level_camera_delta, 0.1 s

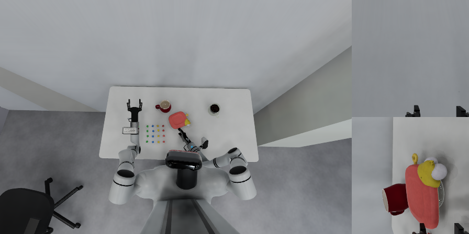R 26 1212 268, -51 41 75, 10 90 -43, 48. L -279 1012 434, -1 -30 95, 100 7 3, 62. Camera 1264, 0 95 30, 100 0 0

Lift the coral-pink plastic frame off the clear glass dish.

R498501498500500501499
